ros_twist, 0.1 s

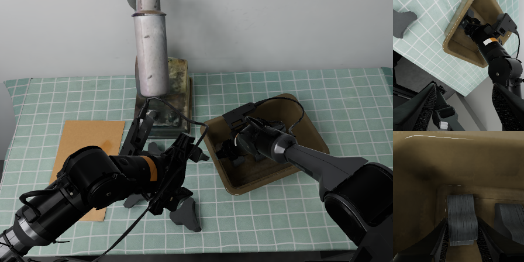R 340 -85 53, 26 13 -96, 44 -90 0, 32. L 182 25 305, 27 -51 -82, 74 -43 51, 68. Camera -7 6 853, 45 2 -89, -2 -100 -3

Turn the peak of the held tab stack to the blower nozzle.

right_twist: {linear: {x: 0.000, y: -0.001, z: 0.115}, angular: {x: 0.00, y: 0.00, z: 0.00}}
right_gripper: {position: 0.028}
left_twist: {linear: {x: 0.000, y: 0.000, z: 0.000}, angular: {x: 0.00, y: 0.00, z: 0.00}}
left_gripper: {position: 0.068}
